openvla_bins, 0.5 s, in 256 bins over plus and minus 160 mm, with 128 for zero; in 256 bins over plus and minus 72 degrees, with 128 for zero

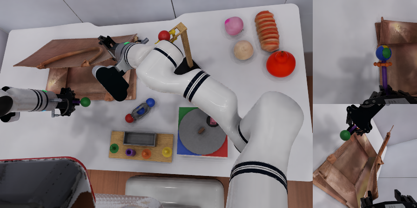R -141 -161 735, -47 -25 85, -54 -67 -50, 54. L -273 -7 829, 23 2 97, 0 -100 2, 9. Camera 831, -22 -25 -94

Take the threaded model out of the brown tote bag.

128 128 128 128 128 128 255 127 134 124 125 128 128 0
